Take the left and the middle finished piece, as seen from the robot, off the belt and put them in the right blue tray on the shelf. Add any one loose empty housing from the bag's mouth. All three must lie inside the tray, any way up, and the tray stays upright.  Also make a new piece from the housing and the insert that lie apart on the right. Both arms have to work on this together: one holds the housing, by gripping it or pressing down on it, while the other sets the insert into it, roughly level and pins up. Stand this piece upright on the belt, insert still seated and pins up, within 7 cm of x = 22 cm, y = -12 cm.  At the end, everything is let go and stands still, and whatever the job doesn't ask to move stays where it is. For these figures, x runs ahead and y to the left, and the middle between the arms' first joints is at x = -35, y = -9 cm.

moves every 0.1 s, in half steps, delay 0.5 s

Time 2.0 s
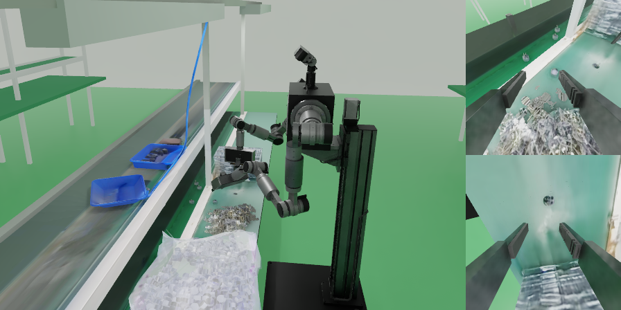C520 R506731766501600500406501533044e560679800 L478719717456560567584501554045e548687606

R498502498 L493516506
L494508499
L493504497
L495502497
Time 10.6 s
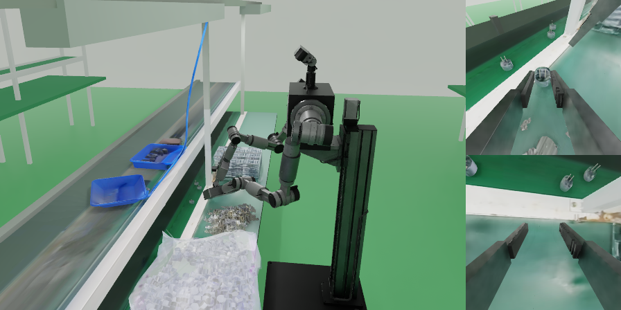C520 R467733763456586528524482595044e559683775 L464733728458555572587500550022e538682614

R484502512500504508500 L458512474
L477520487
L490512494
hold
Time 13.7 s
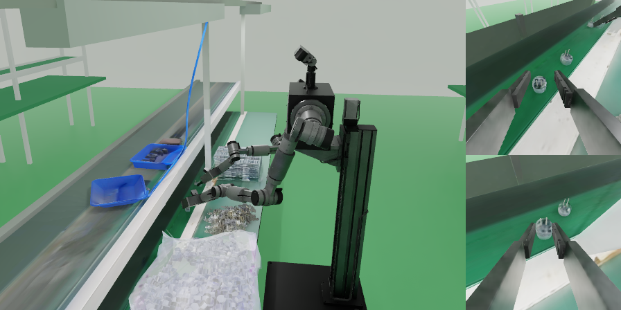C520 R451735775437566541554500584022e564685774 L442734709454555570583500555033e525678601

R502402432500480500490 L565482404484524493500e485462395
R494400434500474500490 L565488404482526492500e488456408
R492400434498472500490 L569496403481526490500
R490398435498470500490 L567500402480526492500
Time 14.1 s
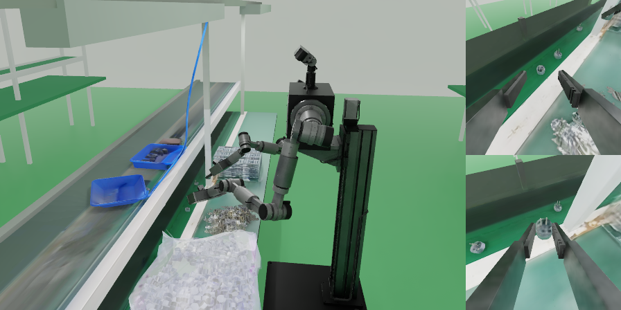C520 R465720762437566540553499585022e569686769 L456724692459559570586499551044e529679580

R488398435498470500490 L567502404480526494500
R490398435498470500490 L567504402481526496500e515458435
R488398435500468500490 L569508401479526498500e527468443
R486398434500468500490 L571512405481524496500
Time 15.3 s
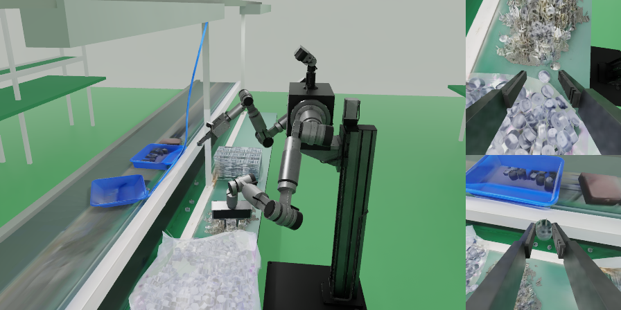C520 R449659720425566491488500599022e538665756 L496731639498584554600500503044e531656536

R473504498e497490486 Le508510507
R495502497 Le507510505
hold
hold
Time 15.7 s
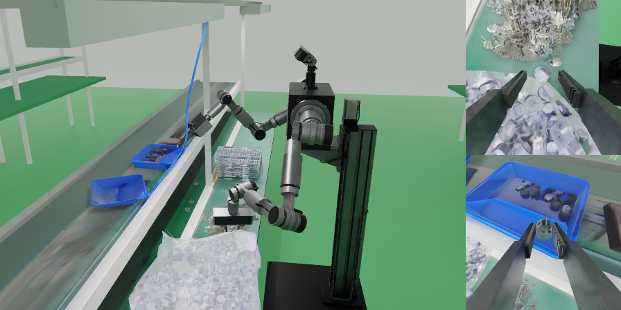C520 R428662718428566481474500597022e530658758 L496736642498584555600500503044e535661539

hold
hold
R496510499 L498510500500500500492
R491520496 L497522503500500500492
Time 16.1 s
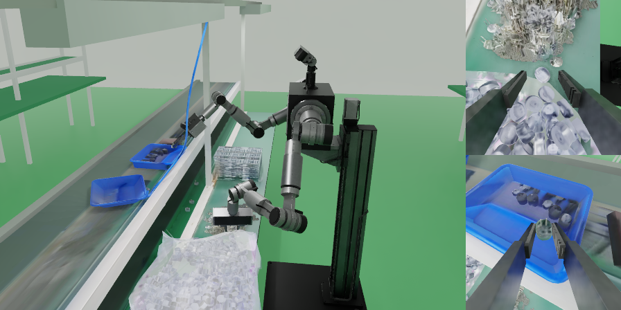C520 R425662717428566479472500596022e529655758 L496736642498584555600500503044e535662540

R490528494 L497526507
R492534493 L498528509
R495532497 L500522508
R498528498e515512486 L501516506
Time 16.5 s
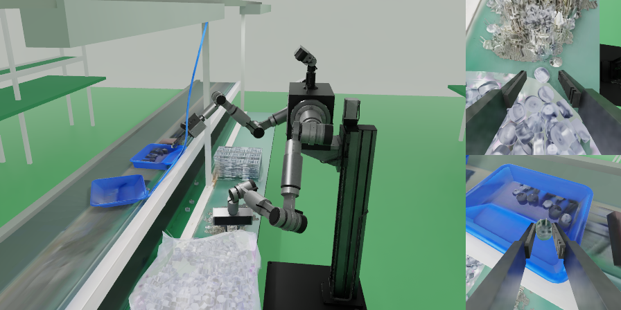C520 R424662717427565479472500596022e529656757 L496737642498584555600500503040e535663540

R500520500e515510484 L501508504e509514512
R502516498 Le508512508
R500508500500500500514 L500500502500500500477
R500502500500500500511 L498500500500500500477
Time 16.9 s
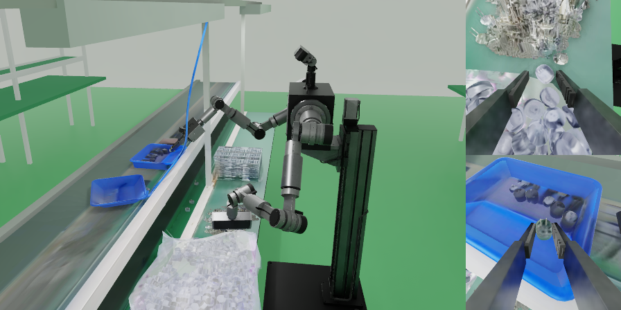C520 R423668716428566479473501596022e531658757 L495742643498584555600500504037e536665542

L500500500500500500488
L500500500500500500488
L500500500500500500488
hold
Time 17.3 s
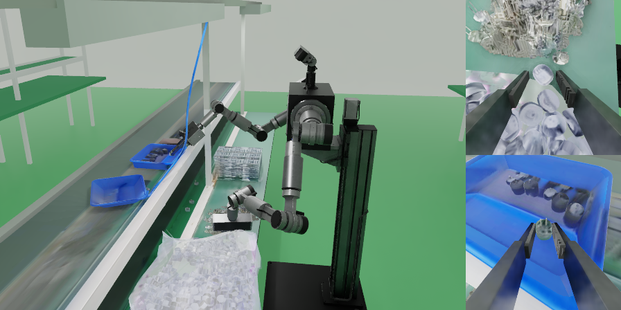C520 R423672716428566479472500596027e533659755 L495744644498584555600500503027e537667544

hold
hold
hold
hold
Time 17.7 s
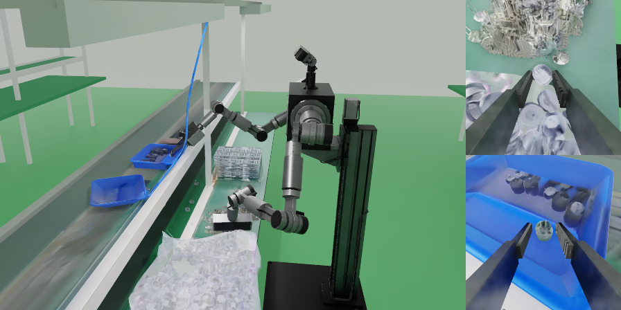C520 R423672716428566479472500596033e533659755 L495744644498584555600500503027e537667543

R506478501 L500478500
R513456503 L500456500
R544444507 L490428502502486500490
R574440511 L479404505504472501490
R594460510500500500512 L467394509509454504490
R609484511500500500512 L455390512513440503490
R610518517500500498505e560554493 L450390515513438505490
R603544523e574564500 L445390518512438508490e517570597
R575574527500502500500 L446392526510440510490
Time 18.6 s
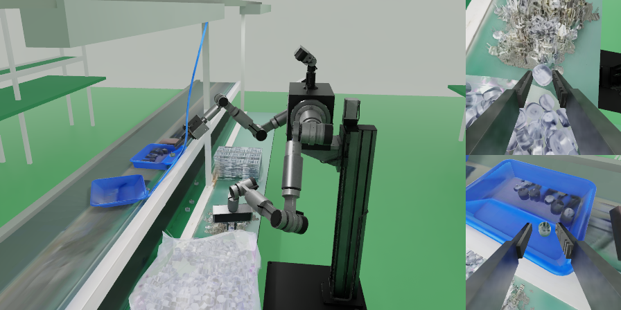C520 R432660717428566479472500596033e534660755 L493728645492582556599500514027e538667544

R548600533500504500500 L448390534510440510490
R530612534 L454392551510446510490
R515616532500502498500 L459394564508450510490
R511618532 L468404579504472507490e457480698
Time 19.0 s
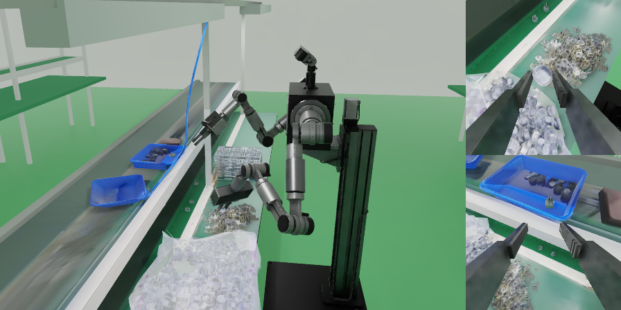C520 R455662720428566479472501596045e545670755 L482704647463577552581500558027e542675556

R513618532500504500500 L477408591501494504490e466460671
R511616532 L480416596502496500490
R507616531500502498500 L478418599502494500490
R487614523500504498500 L459428593502490502490
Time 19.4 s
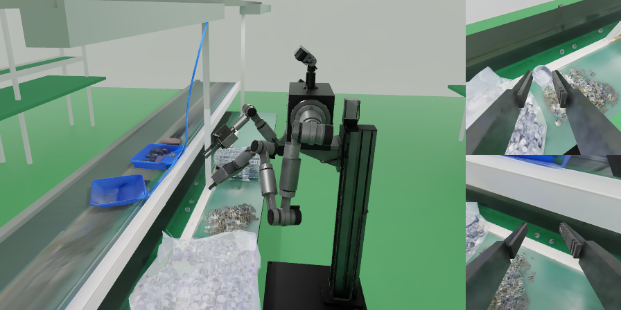C520 R462684727427565480474500597045e564682762 L472682657439571535549500587027e534682590

R469610517 L439438587502484502490e479428593
R444590504 L414460566500478500490e478434568
R425572494500502500500 L394480548500474500490
R432546490 L382498530500472502490
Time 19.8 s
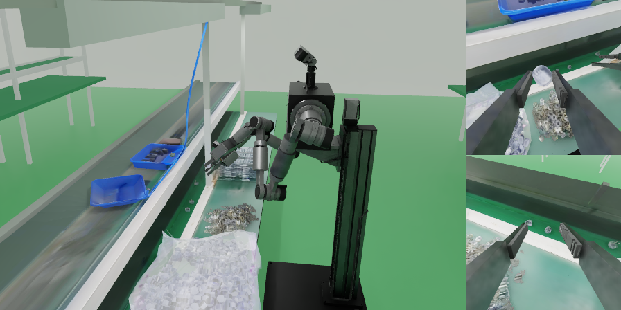C520 R463710734427565482476501597045e578688770 L467664677436570532545501589027e525672622

R446524489500502502500 L379508516500470502490
R470516492 L388510512500478500490e449436499
R489514496 L399506514500488500490e445434491
R496510499 L422500509500494502490
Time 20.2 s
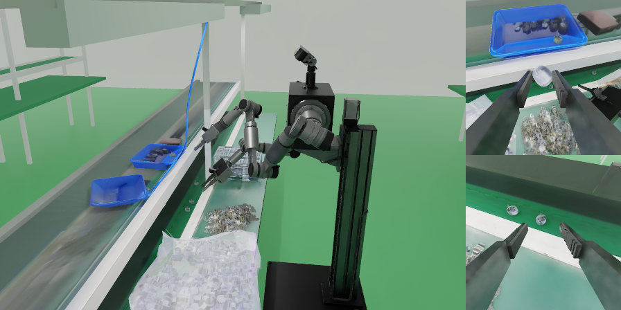C520 R452731736427566483479501598045e577688772 L449656692432570521530501595027e519657638

L448502505
L474500504
L494498501e490490494
Le492496493
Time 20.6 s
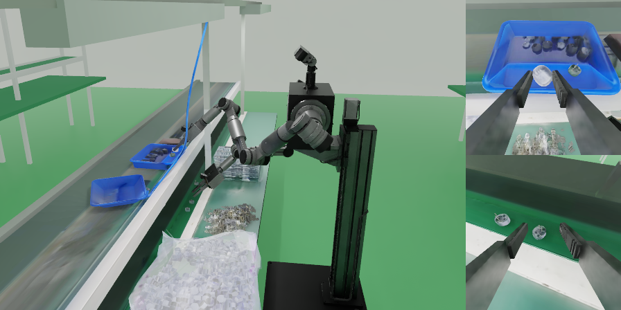C520 R445736735426566484479500598045e570686770 L425659696429570510514500599027e511646640

hold
hold
hold
R496508493500500498495 L494510499
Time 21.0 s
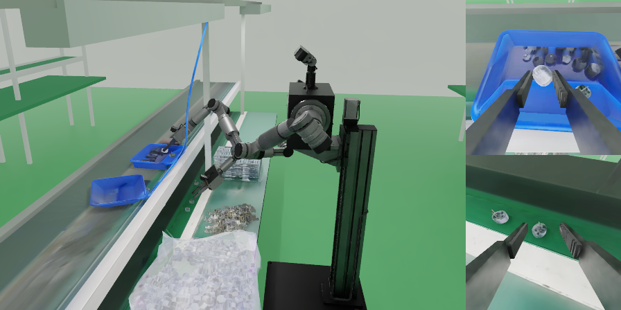C520 R445737734427566484479500598045e570686770 L418659697429570509513500599027e507640640

R490514484500500500495 L488522501
R487522486 L486532501
R488530490 L485540499
R491524496 L489538498e490506484
R493516497 L494534499e490504484
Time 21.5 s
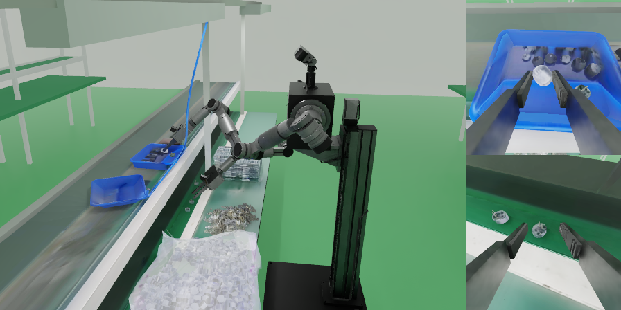C520 R445737734427566484479501598043e569686770 L417659697429569510513500599027e507640639

R498508498 L496524499
L500518500
R500500500500500500474 L500510500500500500514
R498500500500500500474 L500502500500500500511
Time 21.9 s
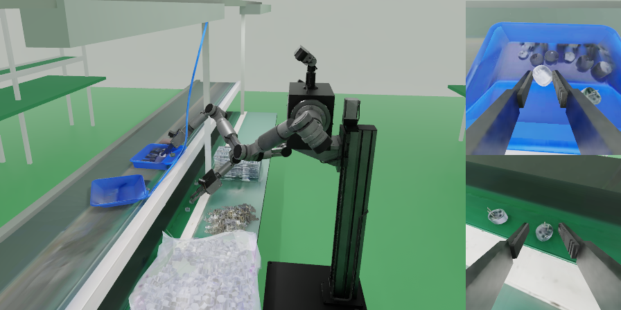C520 R442742732426566484479500598041e567685768 L415667697429569510513499599026e506642638

R500500500500500498484 L500500500500500500505
R500500500500500500490
R500500500500500500490
R500500502500500500490
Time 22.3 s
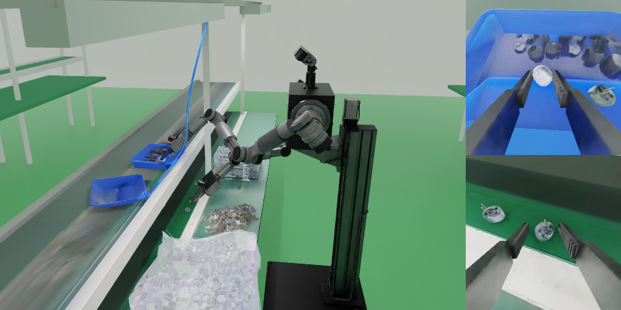C520 R442743732426566484479500598031e566685768 L414671698429569510513499599032e506643636

hold
hold
hold
hold
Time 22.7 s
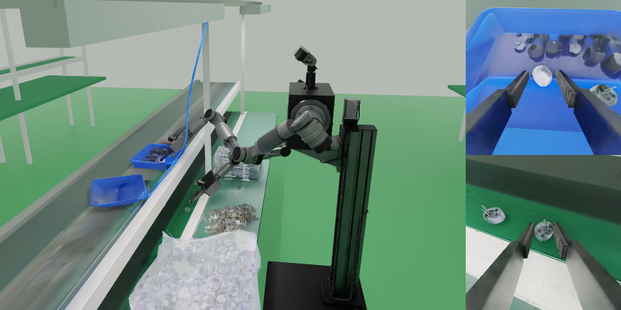C520 R442743732426566484479500598025e566685768 L414671698429569510513499599038e506643636

R502476500 L508478498
R504452501 L516456499
R539440508 L552448493
R573434517 L586446490
R584428510 L606466487500502498523
R584422502 L617486485499506496523e521542493
R551406483 L619500480499512494513e524546487
R522392469 L620504480499518494500
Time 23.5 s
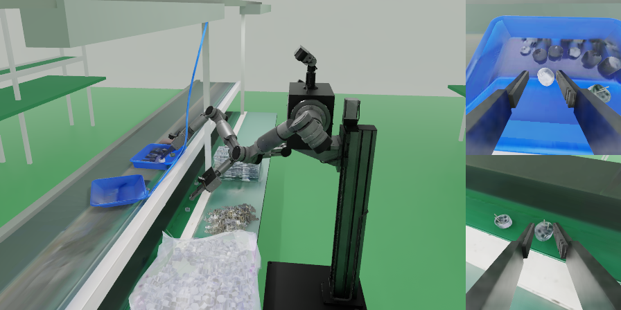C520 R445733731426565483479501598025e570686768 L419663695428569509512500599038e506644636

R504384460500498500490 L609516456498520492500
R495384456 L599526436498522492500
R492382455500496500490 L574538416496522493500
R493382457 L552546401496522493500e531566436
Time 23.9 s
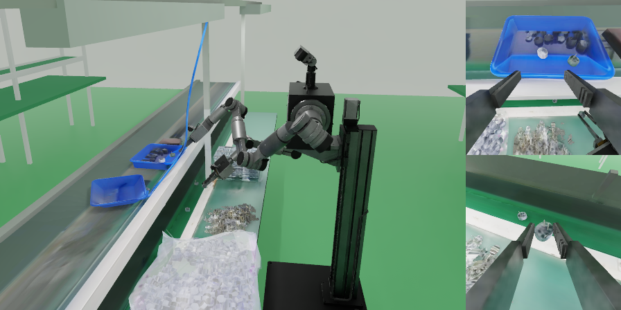C520 R461717731427567484478500598025e578687767 L444657693430571513518500598060e511652635

R493382457498496500490 L535546398496522493500e536562431
R492382455 L528548402496520491500
R472390455 L519538426496516493500
R451396455500496502490 L511526448499512496500
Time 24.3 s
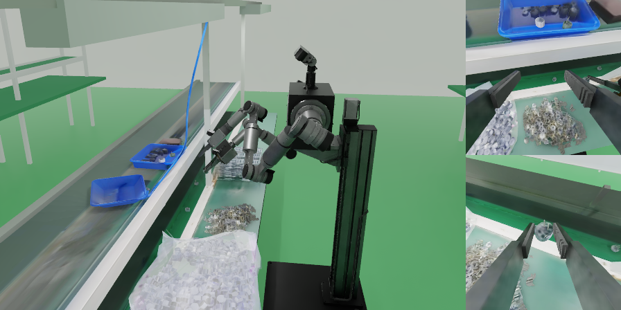C520 R461691722428567483477500597025e568683757 L465662680437574523534500594060e516663627

R418432463 L507512474500506498500
R391466470 L503504493e515506513
R388492483500498500490 Le517506523
R393510488
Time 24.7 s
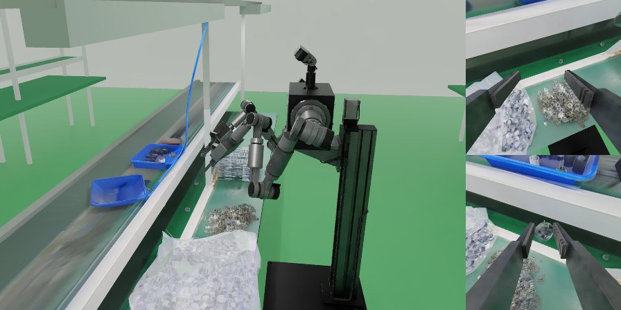C520 R458666713428566481475500597025e551671747 L471671659445578529547501588060e521673614

R419510493
R444508496
R473502498
R494500499 Le509502512
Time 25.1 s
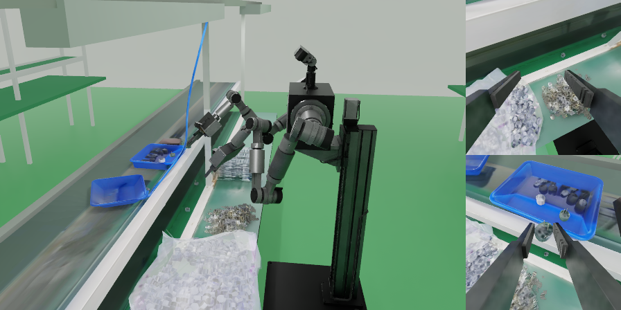C520 R437657706428566480473500596025e537657744 L472673656447579531550500586060e523676610

Le508502510
hold
hold
hold
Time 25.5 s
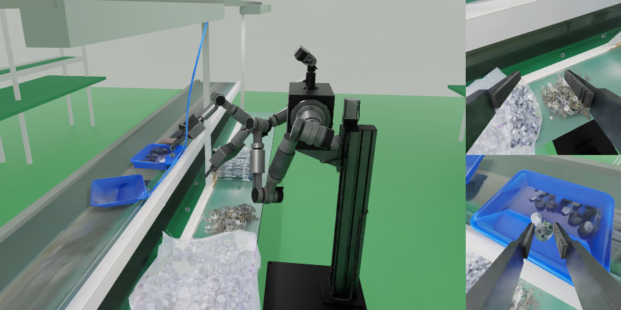C520 R424660705428566480473500596025e531651745 L472673657447579531550500586060e524676611

R496512499
R489524498
R487532497
R487540495
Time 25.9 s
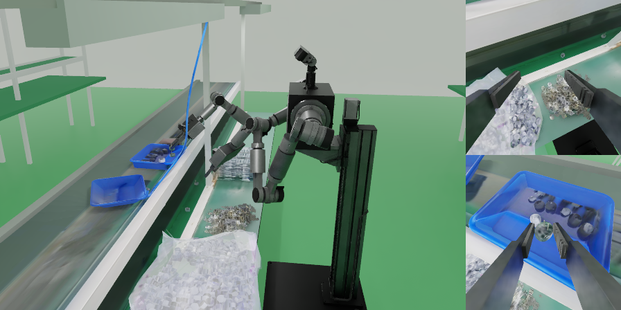C520 R424660705428566480473500596025e530651745 L472673657447579531550500586060e525676612

R491538498
R496534499
R498526498
R500518500e512508489
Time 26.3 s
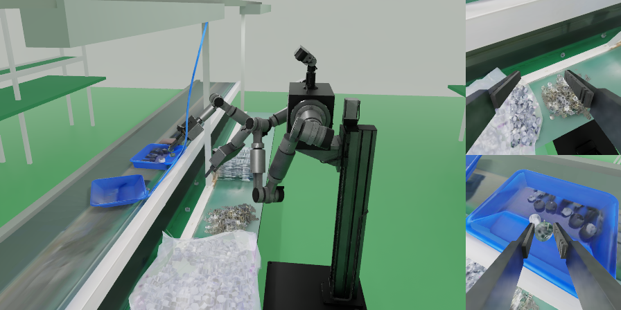C520 R422663705428566479473500596025e531651746 L472673657447579531550500586060e525676612

R500508500500498502514e510504490
R500502498500498500511
hold
hold
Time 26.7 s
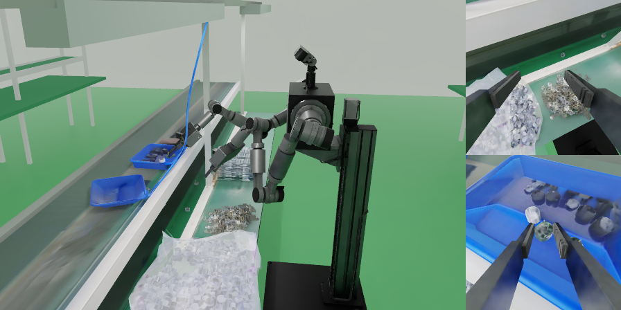C520 R420671704428566479473500596025e532654746 L472673657447579531550500586060e525676612

hold
hold
hold
hold
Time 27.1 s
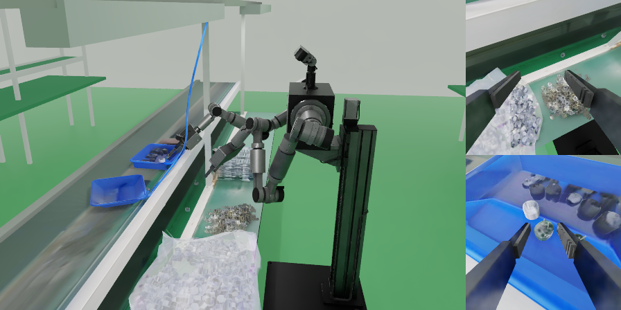C520 R420672704428566479472500596036e533655745 L472673657447579531550500586060e525676612

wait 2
R505484503
R511466504
R528450506
R543438509
R566446512500500500524
R583454517500500500524
R583468515500500500514
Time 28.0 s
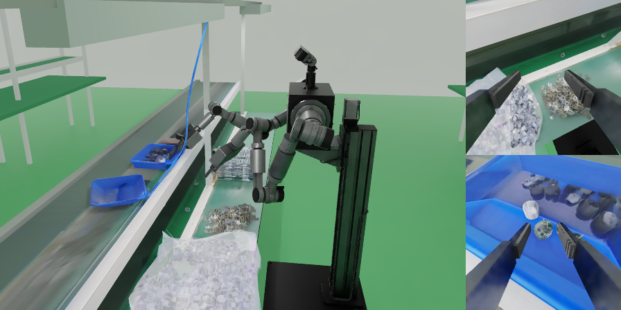C520 R421669705428566479472500596036e533654745 L472673656447579531550500586060e525676612

R577478514
R557486510
R538492506
R519496504
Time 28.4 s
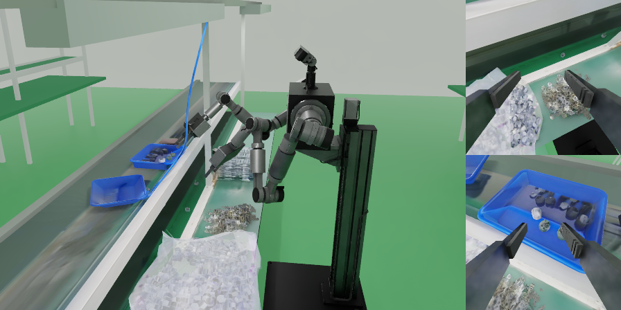C520 R435656708428566479472501596059e535655743 L472673657447579531550500586060e525676612

R504498501
hold
hold
hold
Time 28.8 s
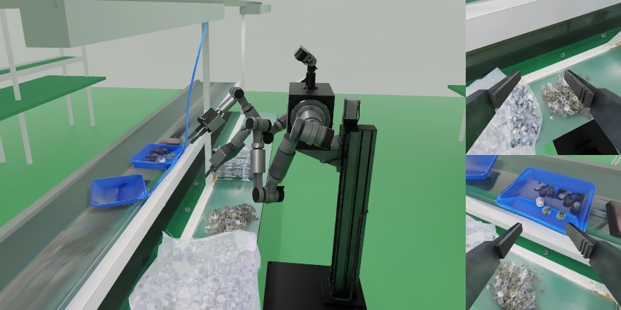C520 R448653710428566479472501596060e539659742 L472673657447579531550500586060e525676612

hold
hold
hold
hold
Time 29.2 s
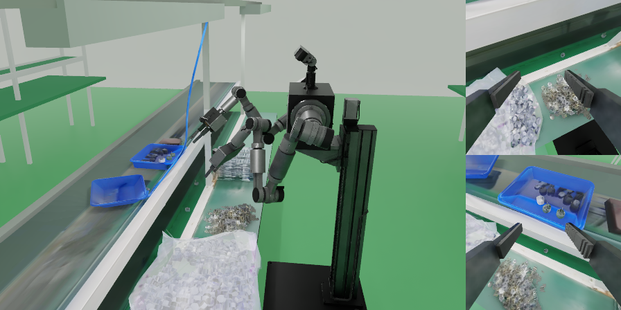C520 R449652710428566479472501596060e540659742 L472673657447579531550500586060e525676612

hold
hold
hold
hold
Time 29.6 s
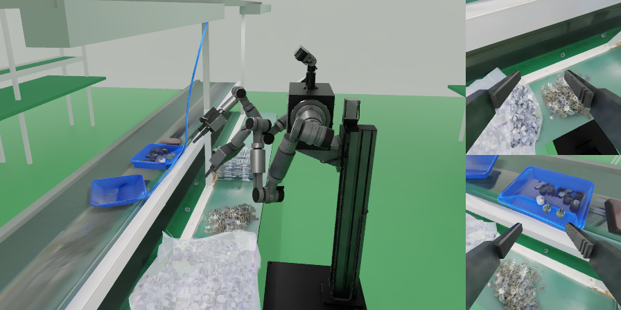C520 R449652710428566479472501596060e540659742 L472673657447579531550500586060e525676612

hold
hold
hold
hold
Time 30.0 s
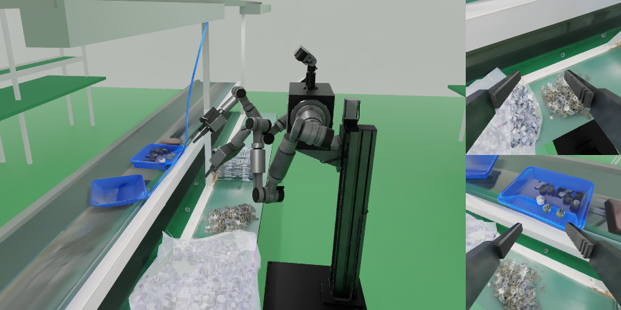C520 R449652710428566479472501596060e540659742 L472673657447579531550500586060e525676612

done
